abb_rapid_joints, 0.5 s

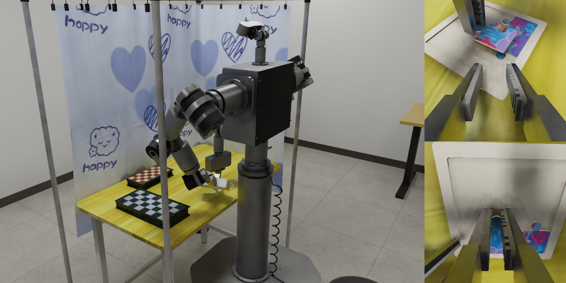R joints 145 -104 -18 66 60 -70 -77, 265 -81 26, 0 1 -100, -20 -98 -1, 8. L joints -130 -102 -109 -54 52 41 -146, 227 -34 18, 26 -75 -61, -94 -33 0, 20. Camera -761 1381 901, 55 -76 -34, -81 -59 0
T_ROB_R: MoveAbsJ [144.7,-103.8,-18.0,66.4,60.3,-69.7,-77.4], vmax, fine, tool0;
T_ROB_R: g_MoveTo 7.6;
T_ROB_L: MoveAbsJ [-129.6,-101.6,-108.5,-54.1,51.6,41.4,-146.4], vmax, fine, tool0;
T_ROB_L: g_MoveTo 19.8;

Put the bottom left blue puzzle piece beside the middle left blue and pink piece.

T_ROB_R: MoveAbsJ [144.7,-103.0,-17.9,67.6,59.7,-70.0,-76.9], vmax, fine, tool0;
T_ROB_R: g_MoveTo 4.5;
T_ROB_L: MoveAbsJ [-129.6,-101.7,-108.3,-54.4,50.5,41.2,-145.6], vmax, fine, tool0;
T_ROB_L: g_MoveTo 20.0;
